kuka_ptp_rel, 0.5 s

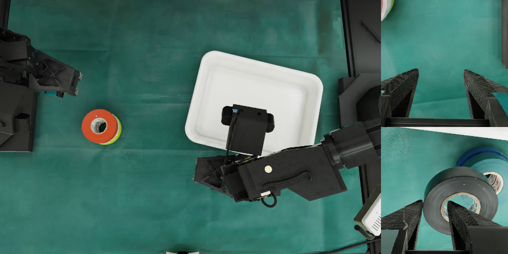R joints 21 15 12 0 63 121, -145 -96 89, 0 0 -100, -17 -99 0, 23. L joints 10 -23 52 1 60 111, 40 270 97, 0 0 -100, 19 98 0, 42. Camera -137 3 676, 16 -3 -99, 1 -100 3

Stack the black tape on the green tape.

R: PTP_REL {A1 2.11, A2 -3.40, A3 6.41, A4 0.01, A5 -2.85, A6 2.12}
R: GRIP(10.1)
L: GRIP(42.9)
